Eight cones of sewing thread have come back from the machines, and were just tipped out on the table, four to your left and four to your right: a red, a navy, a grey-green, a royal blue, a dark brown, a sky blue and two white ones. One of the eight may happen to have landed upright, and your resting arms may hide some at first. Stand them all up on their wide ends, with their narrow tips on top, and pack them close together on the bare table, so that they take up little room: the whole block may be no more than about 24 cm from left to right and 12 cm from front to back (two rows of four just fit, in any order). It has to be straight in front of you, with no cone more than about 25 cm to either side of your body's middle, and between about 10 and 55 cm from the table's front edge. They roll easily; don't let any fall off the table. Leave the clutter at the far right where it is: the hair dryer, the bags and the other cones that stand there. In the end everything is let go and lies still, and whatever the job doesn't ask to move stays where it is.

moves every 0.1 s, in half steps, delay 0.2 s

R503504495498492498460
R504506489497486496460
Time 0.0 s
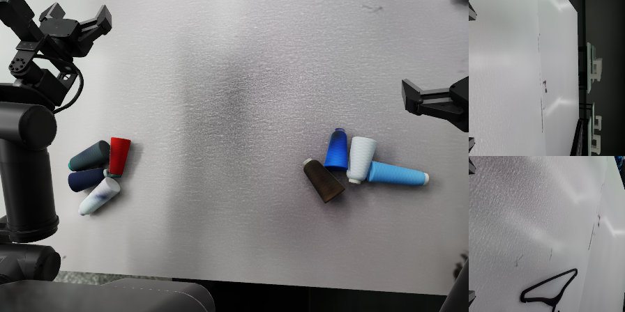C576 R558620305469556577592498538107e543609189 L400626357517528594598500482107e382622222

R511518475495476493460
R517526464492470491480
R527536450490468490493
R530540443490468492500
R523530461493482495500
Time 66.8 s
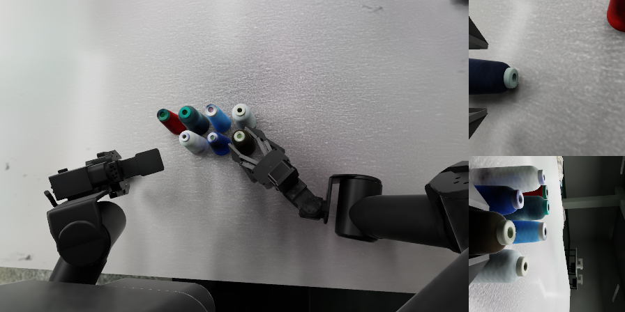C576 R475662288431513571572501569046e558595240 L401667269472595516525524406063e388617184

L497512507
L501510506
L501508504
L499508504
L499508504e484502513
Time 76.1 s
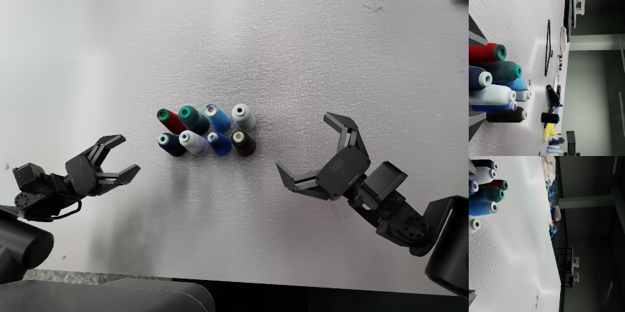C576 R504625281431512571572502570106e582558216 L420644278585514551552497415079e356601177

L486496493500500500508
L491498496
L491498496
L491498494
L493498495
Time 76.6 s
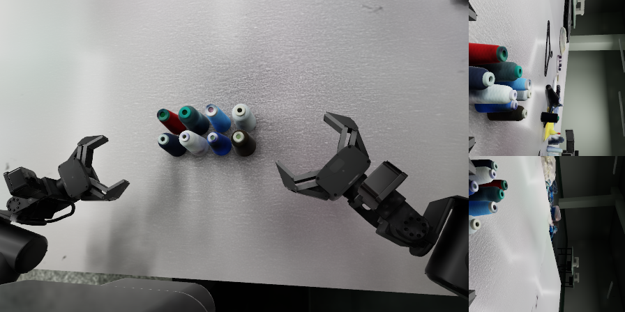C576 R504625281431512571572502570106e582558216 L417643277585514551552498415106e354599176

hold
hold
hold
hold
hold
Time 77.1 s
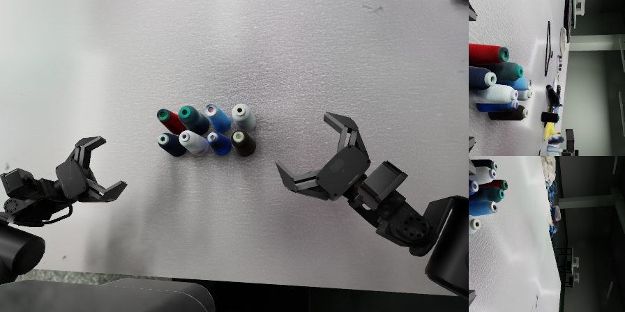C576 R504625281431512571572502570106e582558216 L416643276585514551552498415106e354598175

hold
hold
hold
hold
hold
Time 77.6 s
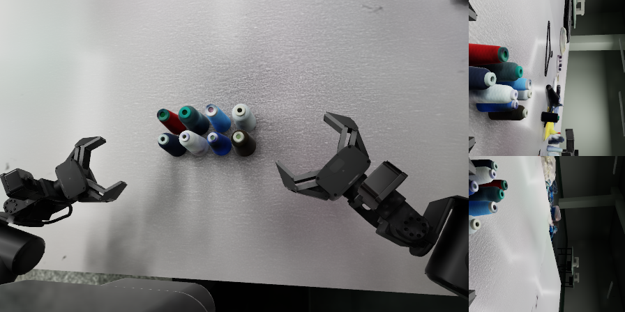C576 R504625281431512571572502570106e582558216 L416643276585514551552498415106e354598175

hold
hold
hold
hold
hold
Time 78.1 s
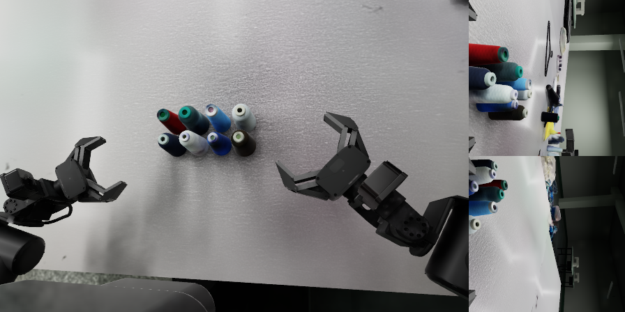C576 R504625281431512571572502570106e582558216 L416643276585514551552498415106e354598175

done
